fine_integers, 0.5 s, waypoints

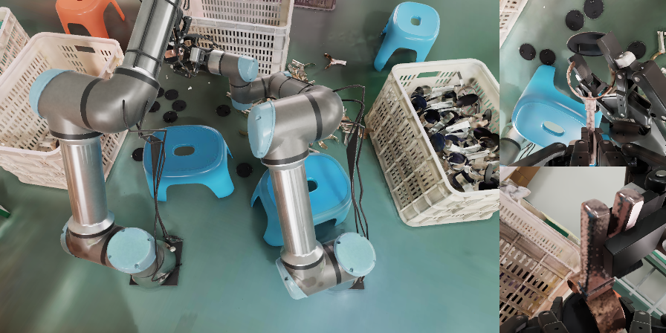R 648 272 333, 38 92 -11, 74 -23 63, 64. L 584 219 400, -41 -13 -90, 53 -84 -12, 9. Camera -177 -20 1017, 48 1 -88, 2 -100 0
64755,27190,33313,-12636,-17178,-18439,6437,58385,21880,40039,29223,8931,-6988,869

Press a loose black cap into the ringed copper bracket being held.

63841,26691,33913,-12528,-17056,-18441,2479,58381,21876,40047,29225,8924,-6992,0
